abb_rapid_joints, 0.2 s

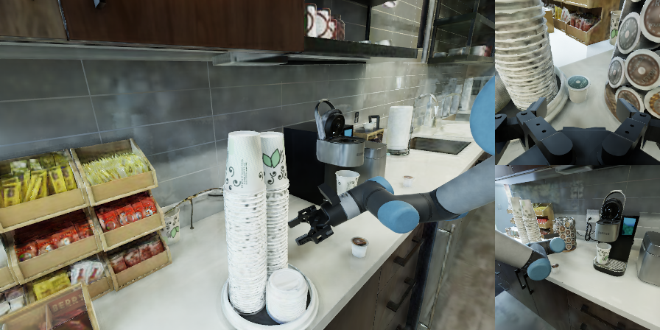R joints -209 -68 114 -136 -25 -90, 639 59 85, 43 80 -42, 88 -48 0, 85. Camera 164 510 516, 81 -51 -31, -55 -83 -6
MoveAbsJ [-208.6,-67.5,113.9,-136.3,-25.1,-90.1], vmax, fine, tool0;
g_MoveTo 85.0;

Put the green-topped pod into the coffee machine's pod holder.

MoveAbsJ [-207.2,-65.9,113.4,-139.0,-24.4,-88.1], vmax, fine, tool0;
g_MoveTo 52.0;
